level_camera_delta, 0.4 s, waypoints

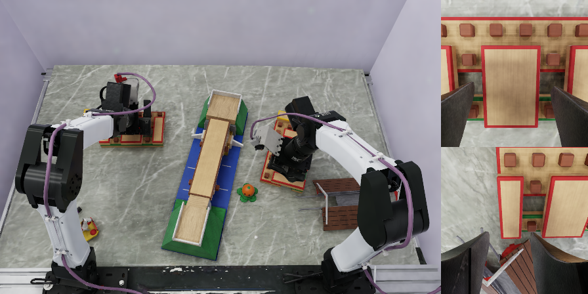R 223 889 471, -23 97 11, 29 -4 95, 46. L -244 930 642, 1 76 65, 100 -1 0, 86. Camera 974, 3 85 52, 100 -3 0

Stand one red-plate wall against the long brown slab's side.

R500500500500500500501 L498515506500500500501
